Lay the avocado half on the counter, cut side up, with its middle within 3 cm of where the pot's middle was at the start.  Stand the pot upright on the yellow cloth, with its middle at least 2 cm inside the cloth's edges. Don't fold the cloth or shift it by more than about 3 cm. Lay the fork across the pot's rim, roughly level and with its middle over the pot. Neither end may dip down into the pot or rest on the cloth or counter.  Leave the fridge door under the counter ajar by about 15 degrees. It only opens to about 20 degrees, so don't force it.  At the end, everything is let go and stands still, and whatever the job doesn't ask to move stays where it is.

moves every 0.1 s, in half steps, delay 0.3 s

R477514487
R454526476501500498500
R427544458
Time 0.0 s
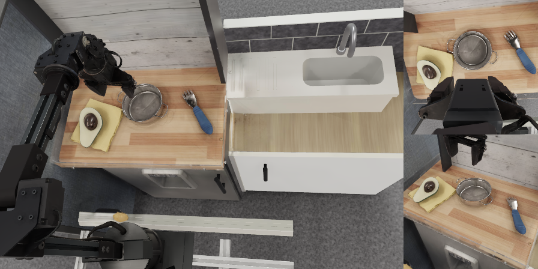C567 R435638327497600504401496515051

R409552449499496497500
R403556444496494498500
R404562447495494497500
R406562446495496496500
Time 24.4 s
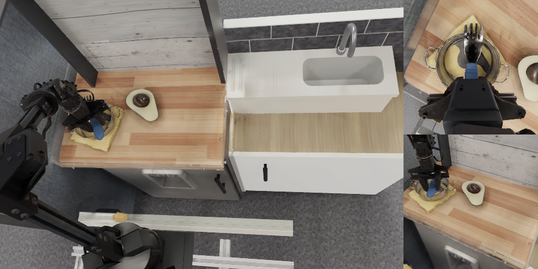C567 R411665322500600499413500451021

R493500501
R493500501
R493500501
R493500501
R496500500
hold
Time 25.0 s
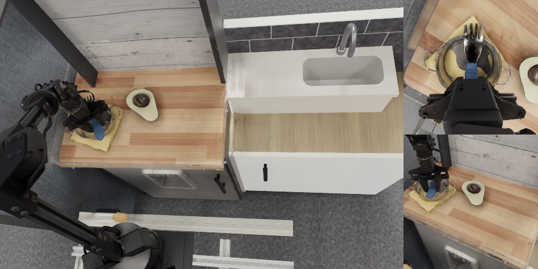C567 R411666322500600499413500451021

hold
hold
R500500500500500500514
R500500500500500500513
R502500501500498500510
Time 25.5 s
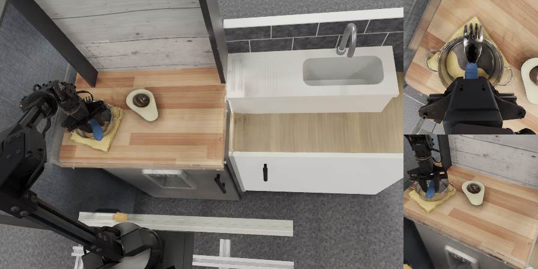C567 R410666322500600499413500451021

hold
R499468502506478496500
R497440501512454493500
R511448490517430488500
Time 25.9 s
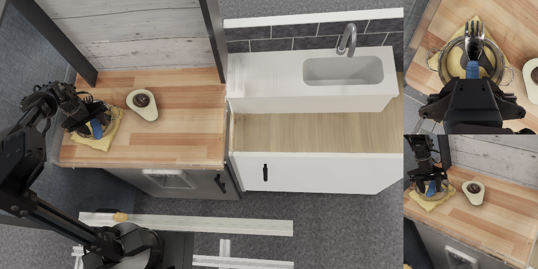C567 R410667322501600498413500450033

R524464478518414486500
R545488466519414485500
R559502460519416483500
R562504454518416482500
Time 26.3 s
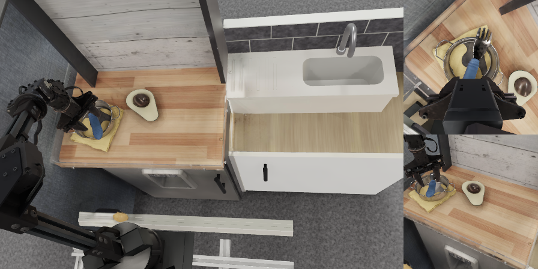C567 R411659322505599509438510422033

R557504454519416483500
R557504456519418485500
R554506453517416484500
R556506454518420486500
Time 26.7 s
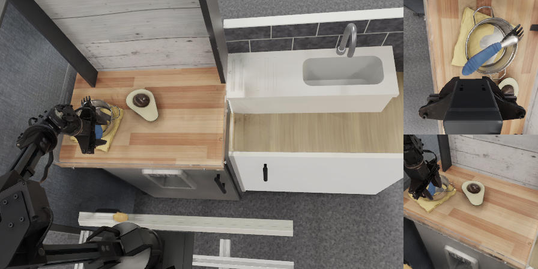C567 R420659314504597526503526403033

R554506457518428486500
R543504472512462493500
R539504474507468495500
R528502478508464493500
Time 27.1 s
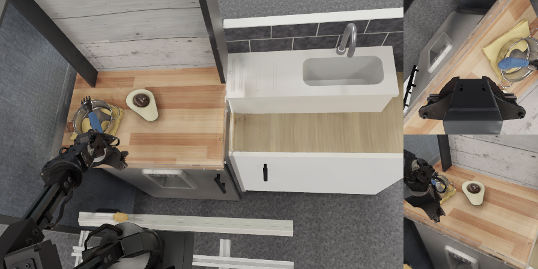C567 R429660306492592537567532433033

R533502465505462480500
R520502472502472483500
R509502486498494495500
R503500495
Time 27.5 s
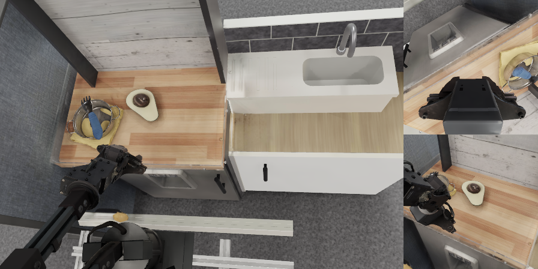C567 R435660302486590542586532460033

R503502493
R503502495
R503502495
R502500496
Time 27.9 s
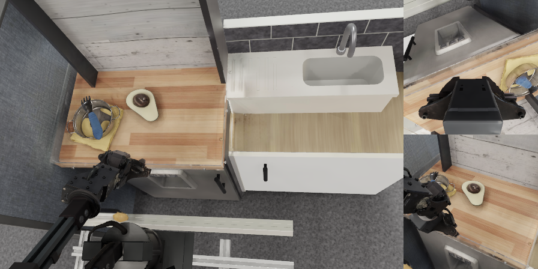C567 R436660300488590541591527467033

hold
hold
hold
hold
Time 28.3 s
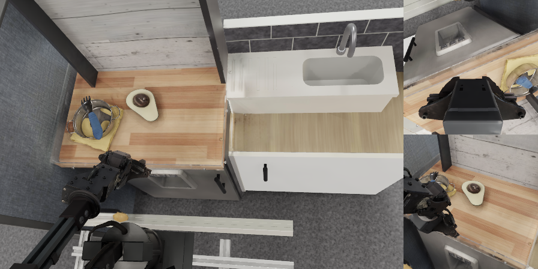C567 R436660300488590541590527467033

R506502496492542516500
R512502494484582532500
R512500494481592535500
R510500494481594535500
R505498498483592536500
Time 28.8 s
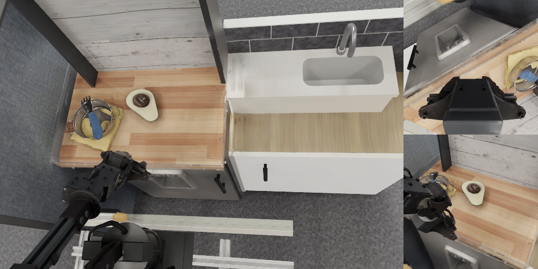C567 R437661299488591539579533448033

R504496500484590539500
R504496500484592537500
R507494503483596536500
R508494506483596536500
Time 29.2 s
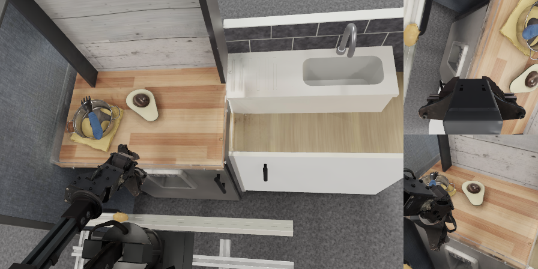C567 R439662295489594532517533407033

R510494507484598534500
R507496503482596533500
R507496503481596535500
R509496504481596535500
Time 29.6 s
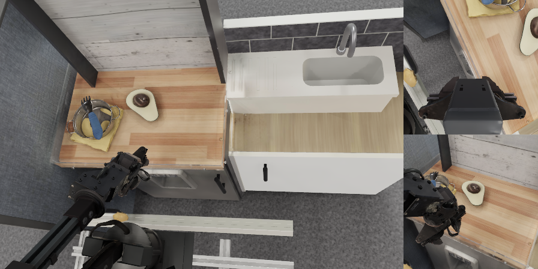C567 R441662293486595527445516418033

R511496505481596535500
R511496505480596532500
R510498503478596532500
R509498504479596534500
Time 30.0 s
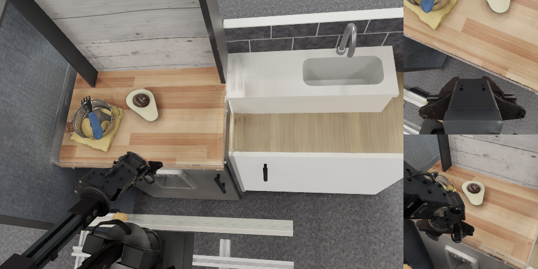C567 R442663291481595523404487475033

R511496505479596534500
R511500501475596533500
R508502497475598534500
R507500499476596535500
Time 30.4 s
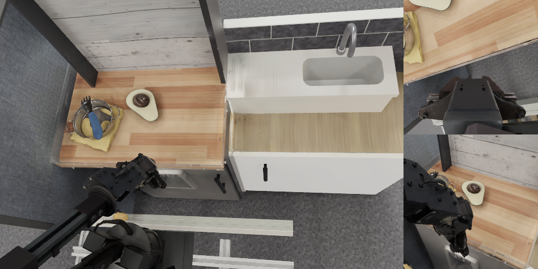C567 R442663290475594522418467546033

R509500500477596533500
R510502498473596533500
R510502498472594535500
R508502497471594537500
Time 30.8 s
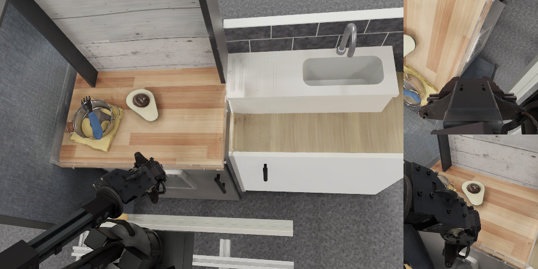C567 R444662290470592526478467592033

R508502497471596537500
R506504496471596537500
R505506498473594538500
R512514499478572527500
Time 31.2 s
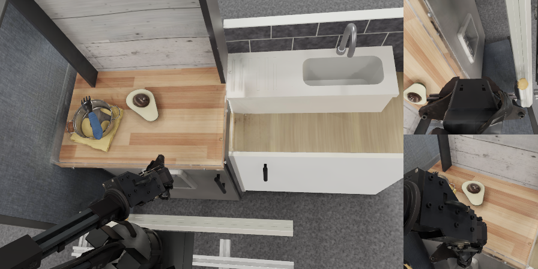C567 R445662290467590529549490586033

R516524499481550515500
R525556503482532505500
R535584506483520498500
R535600501477518502500
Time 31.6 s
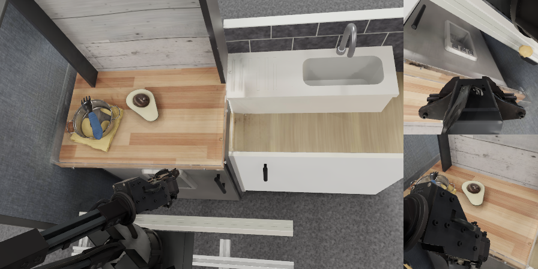C567 R447664290464588533587518545033

R536606499473518500500
R548596506483518498500
R557584512492520498500
R570570516498524495500
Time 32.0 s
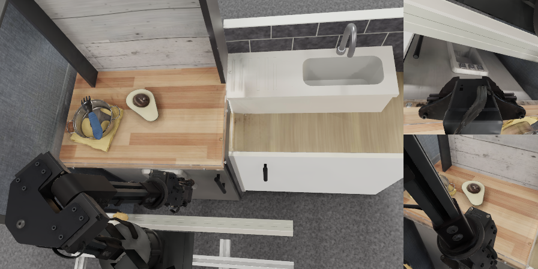C567 R452680290468591526593525528033

R575562519503524493500
R566554521506522492500
R555548520505518494500
R532542516503510499500
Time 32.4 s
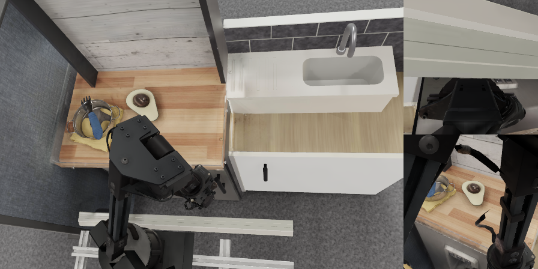C567 R463695293473592528596523516033

R518538513
R508536511
R506536512
R504522511
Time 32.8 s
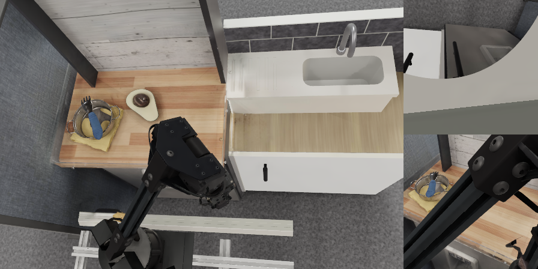C567 R471704296479592532598520508033

R505510509
R505504509
R505504509
R505504509
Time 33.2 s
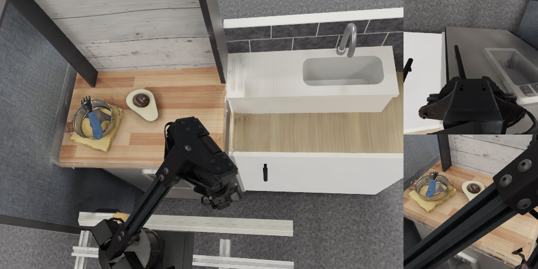C567 R472709296479593532598520506033

R505502509
R503502504
R503502504
hold
hold
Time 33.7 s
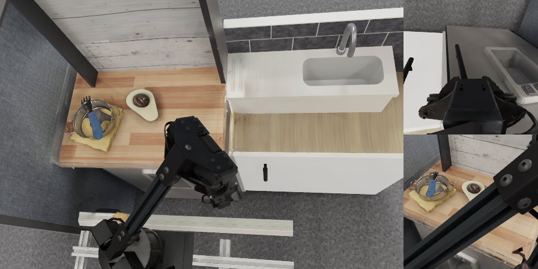C567 R472709297479592532598520505033

hold
hold
R502500501500500500476
R500500500498500499476
R498500499500500500487
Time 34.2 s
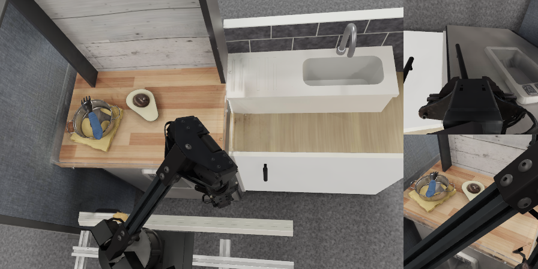C567 R472710297480592532598520506033

R495498497500500500495
R496500498500500500495
R500500500500498500495
R497496488492498498504
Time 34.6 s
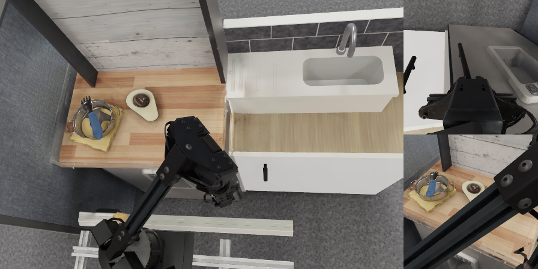C567 R474710298481593532598518505014

R492496474485498499500
R492494474483496498500
R487496472482494500500
R488498470482496500500
R489498468484498501500
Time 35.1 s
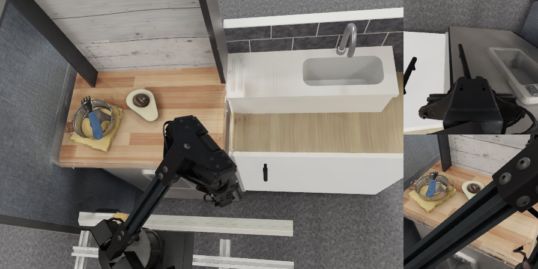C567 R473710297481594529598518506014

R487498467483498503500
R487498467483498503500
R487498476488500501500
R490498484493500501500
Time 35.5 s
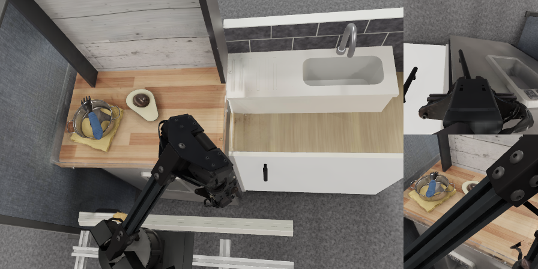C567 R473709292481596519598518506014

R492498489
R491500491
R494500490
R493498492
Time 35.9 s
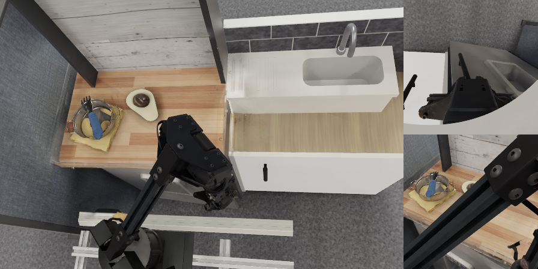C567 R472709290481597513598519505014

R493498492
R494500495
hold
R498500499502500501533
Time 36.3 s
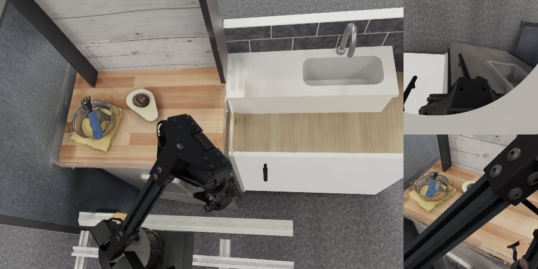C567 R472709289481597512598519504014

R498500499502500501533
R504500502501500498521
R507500503501500498505
R513478500503504504500
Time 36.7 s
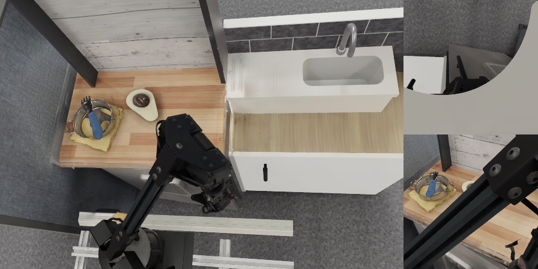C567 R470709288480597510598520504033

R518458495503504508500
R548470497501504512500
R573490495498506519500
R589504503498510519500
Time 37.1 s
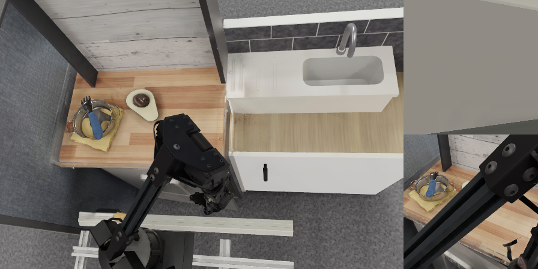C567 R470707288477597510597523506046

R590510506497512521500
R566516529493516519500
R546520556490518515500
R520520556490514515500
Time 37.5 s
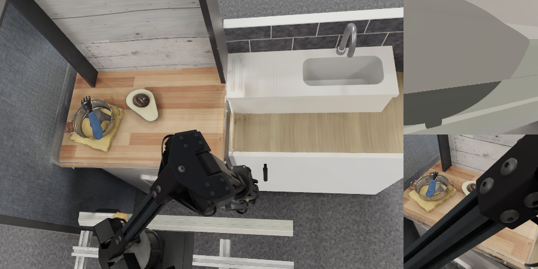C567 R481704288462592509592538502046

R503518555491510514500
R483512532492506512500
R473508514493504510500
R471504501493506510500
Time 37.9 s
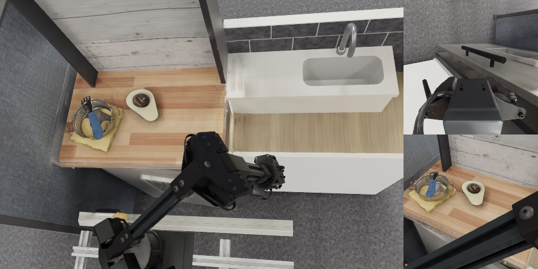C567 R489707296451587508586550487046

R472504493493504510500
R481504480489500508500
R486502464485498508500
R487502458483498507500
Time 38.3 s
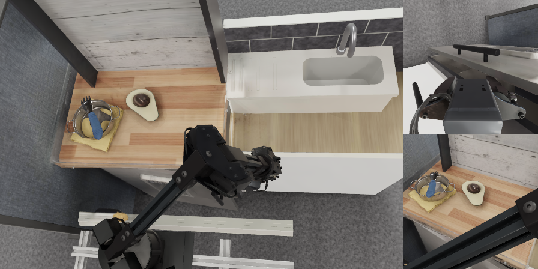C567 R485708299447584506583554483046

R488502456485498508500
R490502460488500507500
R493502463488502506500
R499500471495502502500
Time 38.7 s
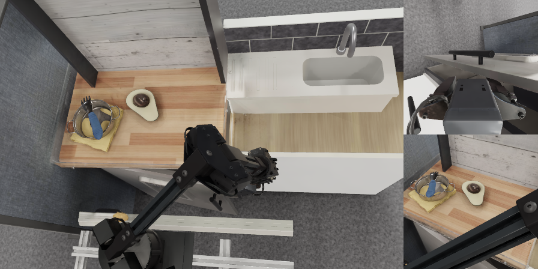C567 R482709295443582497581555480046

R504498478499502497500
R503500484
R503500490
R504500495
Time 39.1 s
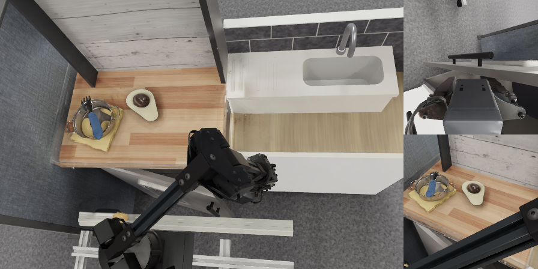C567 R480709289440580492579557477046

R504500495
R507502495
R504502495
R504500497
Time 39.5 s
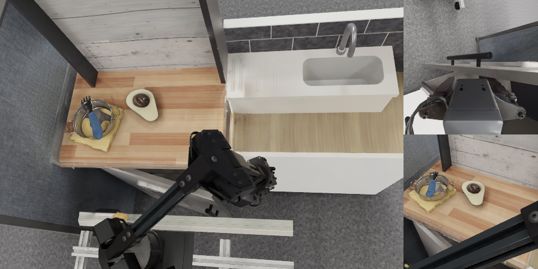C567 R479709288439579492578558476046

hold
hold
R521496508
R539490512498502504500
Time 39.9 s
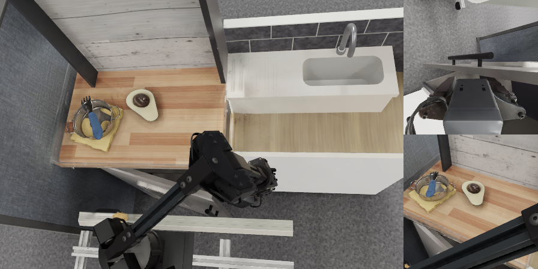C567 R480709287440579492578557476046

R554470522499502502500
R564454529502502496500
R552454525
R546456524
R524476514
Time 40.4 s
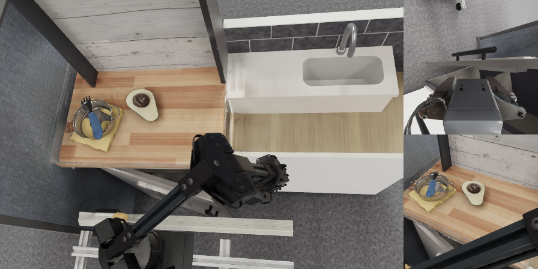C567 R486706289438578491577558475046

R512492508
R505496503
R504496502
R504496502
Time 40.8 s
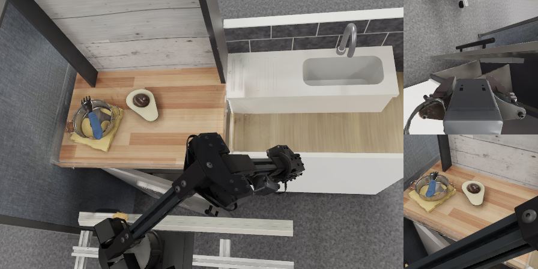C567 R493699293440580492578557475046

R505496504
R505498504
hold
hold
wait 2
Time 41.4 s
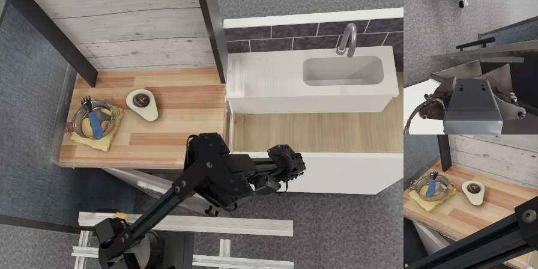C567 R493699293440580492578557475046

hold
hold
hold
hold
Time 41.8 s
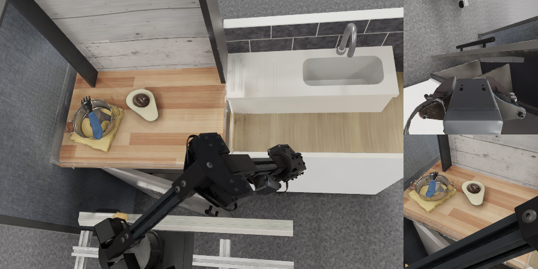C567 R493699293440580492578557475046

hold
hold
hold
hold
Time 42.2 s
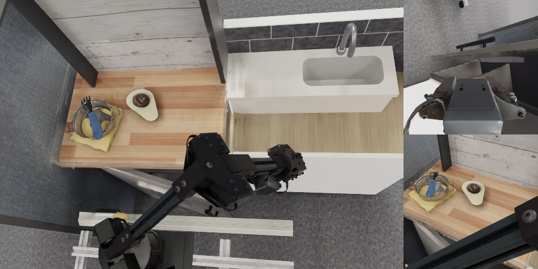C567 R493699293440580492578557475046

hold
